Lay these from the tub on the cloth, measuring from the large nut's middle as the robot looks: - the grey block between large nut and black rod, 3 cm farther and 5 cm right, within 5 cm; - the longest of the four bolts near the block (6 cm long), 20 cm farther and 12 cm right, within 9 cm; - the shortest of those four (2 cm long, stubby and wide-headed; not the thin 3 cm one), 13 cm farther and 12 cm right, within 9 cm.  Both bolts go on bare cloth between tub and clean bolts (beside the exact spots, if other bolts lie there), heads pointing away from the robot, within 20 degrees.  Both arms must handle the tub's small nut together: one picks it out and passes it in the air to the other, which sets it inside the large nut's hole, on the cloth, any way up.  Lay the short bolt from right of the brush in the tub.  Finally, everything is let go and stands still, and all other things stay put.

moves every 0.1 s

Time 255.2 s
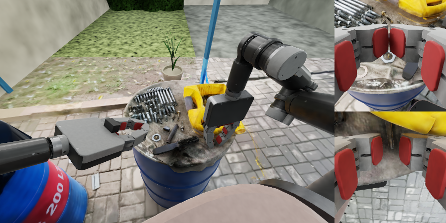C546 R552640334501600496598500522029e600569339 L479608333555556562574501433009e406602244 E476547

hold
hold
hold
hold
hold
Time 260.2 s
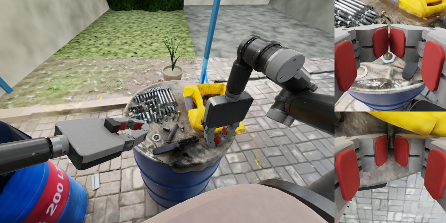C546 R552642335501600496598500522013e601570338 L479608333555556562574501433009e406602244 E476547

R500500500500500500494
R500500500500500500507
R500500500500500500505
hold
hold
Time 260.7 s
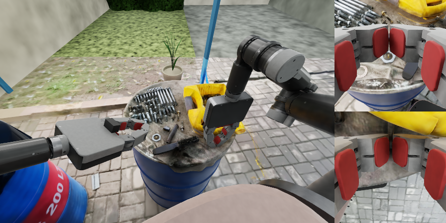C546 R552642334501600496598500522010e601570338 L479608333555556562574501433009e406602244 E476547

hold
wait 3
R500499499
R500498499
R498498497
R497499496
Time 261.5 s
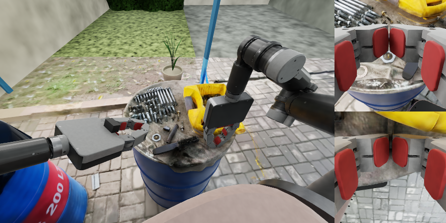C546 R552642334501600496598500521010e601570338 L479608333555556562574501433009e406602244 E476547

R498499497
R498499498
R497500498
R497500497
R497499497
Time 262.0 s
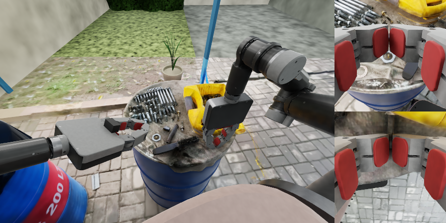C546 R551642332501600496598499521010e600570338 L479608333555556562574501433009e406602244 E476547

R498499498
R498500498
R497500498
R498499498
R497499498
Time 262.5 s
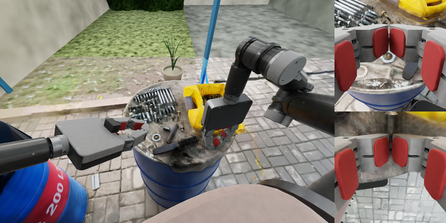C546 R550641331502600496598499521010e598570339 L479608333555556562574501433009e406602244 E476547

R497500499
R498500499
R498499498
R498499499
R498500499
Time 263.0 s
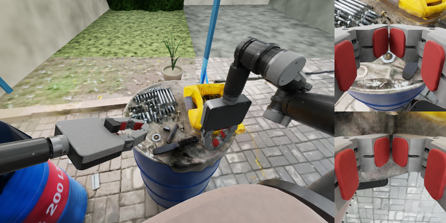C546 R549641331502600496598499522010e597570339 L479608333555556562574501433009e406602244 E476547

R498500499
R498500498
R498500498
R498499499
hold
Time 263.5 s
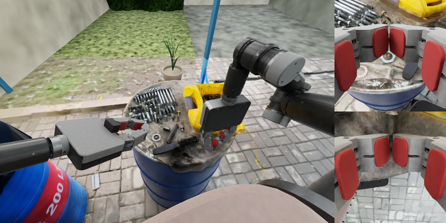C546 R548641330502600496598499521010e597570339 L479608333555556562574501433009e406602244 E476547

Re496504500
Re496504500
hold
hold
hold
R500499500500500500513
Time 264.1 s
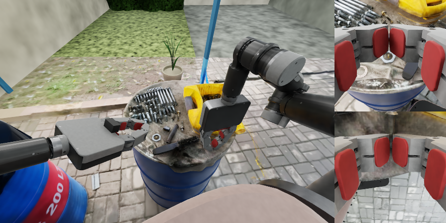C546 R548641330501600496598500521014e596571339 L479608333555556562574501433009e406602244 E476547

R500498500500500500513
R500499502
R499499503500501500500
R499499502500502500500
R499499502501502500500
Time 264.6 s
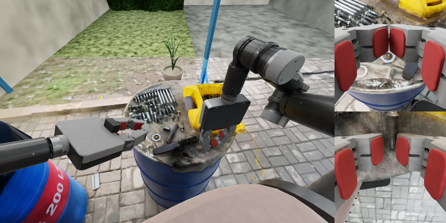C546 R547641330501600496598500519022e596571339 L479608333555556562574501433009e406602244 E476547

R500499502
R500500502
R499500503
R499500502
R499500502
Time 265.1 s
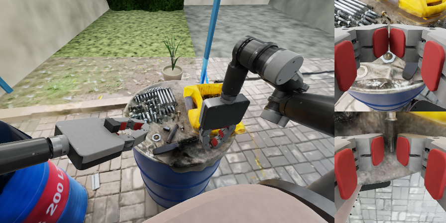C546 R547641332501600496598500519022e596571339 L479608333555556562574501433009e406602244 E476547

R499500502
R499499503
R500499502
R500500501
R499501501
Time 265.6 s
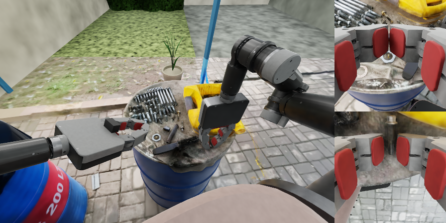C546 R547641333501600497598500519022e595571339 L479608333555556562574501433009e406602244 E476547

hold
hold
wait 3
R500500502
R500500503
R499500502
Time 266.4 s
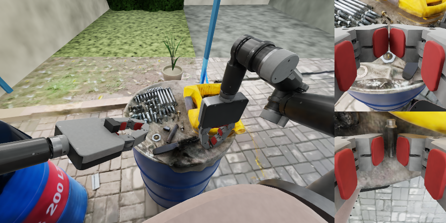C546 R547641334501600497598500519022e595571339 L479608333555556562574501433009e406602244 E476547

R499501501
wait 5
R500501500
hold
R500501500500501500495
R500502500500500500495
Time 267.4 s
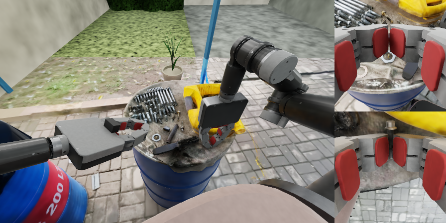C546 R547641334501600497598500519015e595571339 L479608333555556562574501433009e406602244 E476547

R500501500500500500495
R500501500500500500493
R500500500
hold
hold
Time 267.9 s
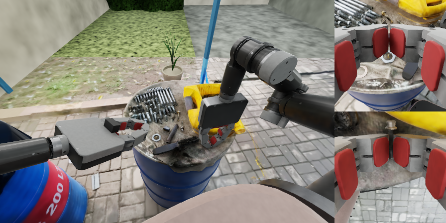C546 R547642334501600497598500518011e595572339 L479608333555556562574501433009e406602244 E476547

hold
hold
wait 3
R500498500
R500496499
R500495498
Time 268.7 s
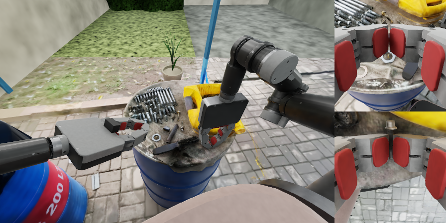C546 R547641333501600496598500518010e595571339 L479608333555556562574501433009e406602244 E476547

R500494498
R500494498
R500493497
R500495498
hold
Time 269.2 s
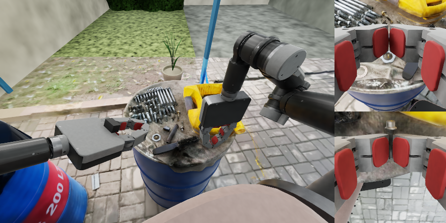C546 R547639332501600496598500518010e595569339 L479608333555556562574501433009e406602244 E476547

hold
hold
R499493500500501500500e498494501
R499477498500504500500e496481503
R499460495500507500500e494466504
R499450493500507501500e494458503
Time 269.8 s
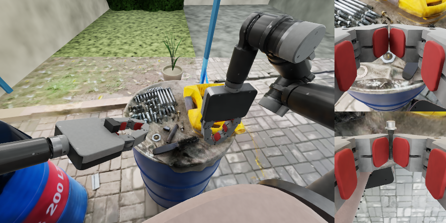C546 R547627330501600496599500511010e594560340 L479608333555556562574501433009e406602244 E476547

R499453491501506501500e495460500
R500468493501504501500e497473499
R500487498e499489499
R500498500
hold
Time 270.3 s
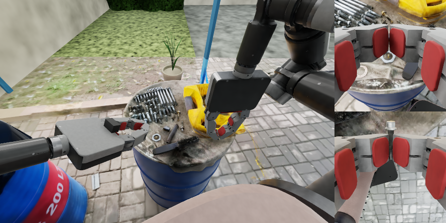C546 R547616328499600496600501506010e593550340 L479608333555556562574501433009e406602244 E476547

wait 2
R499499506500505500500e500499500
R498498521500520500500e505498500
R501497540499538501500e512498499
R511497556500551501500e518497499
R524499565500559500500e520497498
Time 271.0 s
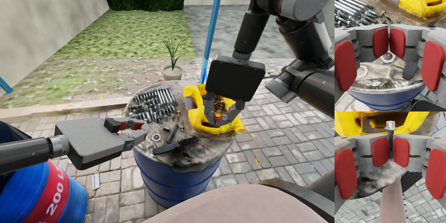C546 R551615347497600497584501446010e598549340 L479608333555556562574501433009e406602244 E476547

R537501565500560498500e520496497
R546502557501555497500e518496497
R544502543501543497500e515497497
R530502524500526498500e509498498
R512501509500510499500e504500499
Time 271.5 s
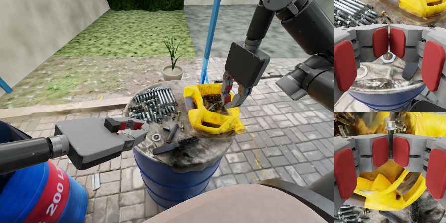C546 R569616369500600500524500403010e605549338 L479608333555556562574501433009e406602244 E476547

R501500502
hold
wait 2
R500518509500500501500e502510501
R503553526e504528501
R509562528e504530501
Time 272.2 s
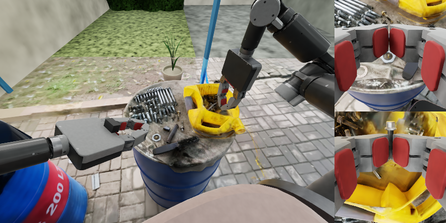C546 R569629376499600500524501403010e606554338 L479608333555556562574501433009e406602244 E476547

R508533512e501515500
R503507502
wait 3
R500503500
R501505499
R502505499
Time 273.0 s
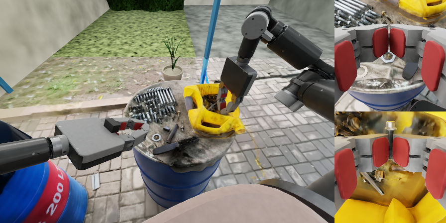C546 R571635378499600500523500403010e608558338 L479608333555556562574501433009e406602244 E476547

R502504499
R501504499
R501504499
R501504500
R501503500
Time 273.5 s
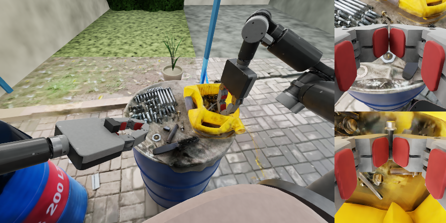C546 R572637378499600500523500403010e609560338 L479608333555556562574501433009e406602244 E476547

R501503499
R500502500
R500502500
R501502499
R501503499
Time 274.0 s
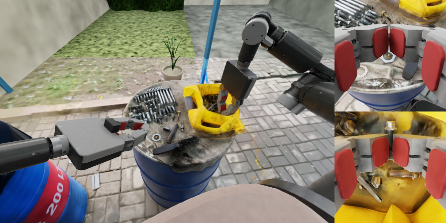C546 R572638378499600500523500403010e609560338 L479608333555556562574501433009e406602244 E476547

R500502500
R500501500
R500502500
R500503500
R500502500
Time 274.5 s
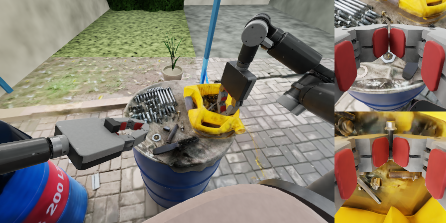C546 R572640378499600500523500403010e610561337 L479608333555556562574501433009e406602244 E476547

R500502500
R500502500
hold
hold
hold
hold
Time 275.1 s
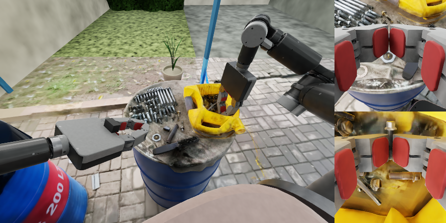C546 R572640378499600500523500403010e610561337 L479608333555556562574501433009e406602244 E476547

R500500500500500499516
R500499500500500499516
R499498500500500500505
R500497500
R500492500
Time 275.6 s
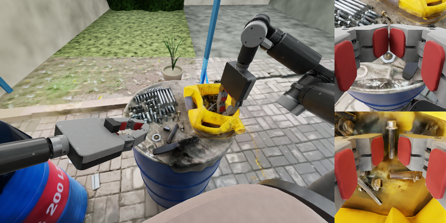C546 R572640378499600500523500403024e610561337 L479608333555556562574501433009e406602244 E476547

R499487500
R499485501
R500489501
R500489500500500500488
R500487500500500500485
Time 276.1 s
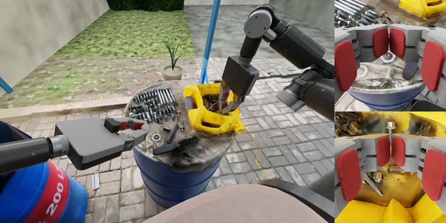C546 R573633378499600500523500403009e608557338 L479608333555556562574501433009e406602244 E476547

R499489501
R499493500500500500506
R500496500
hold
hold
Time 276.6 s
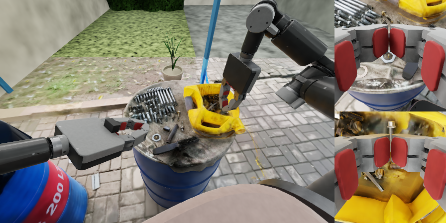C546 R572631378499600500523500403008e607554338 L479608333555556562574501433009e406602244 E476547

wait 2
R500487502e495491501
R500459504e486472502
R499438501e480456499
R497447498e484462497
R498475499e493482498
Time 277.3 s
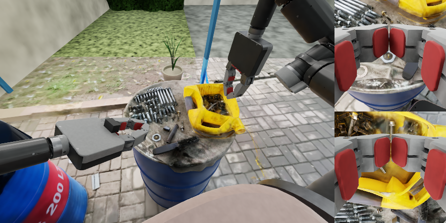C546 R572611378499600500523501403008e602542338 L479608333555556562574501433009e406602244 E476547

R499495500
hold
hold
hold
R500497500500500500540 L500499500500500500540
R500496500500500500540 L500498500500500500540
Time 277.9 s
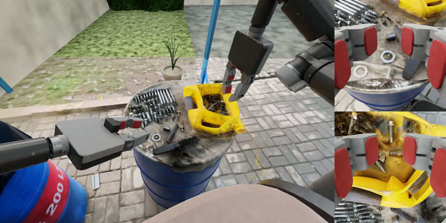C546 R572609378499600500523500403042e601541338 L479608333555556562574501433041e406602244 E476547

R500496500500500500540 L500498500500500500540
R500496500500500500540 L500498500500500500540
R500496500500500500540 L500498500500500500540
R499496500500500500523 L500498500500500500524
R499497500500500500507 L500498500500500500509
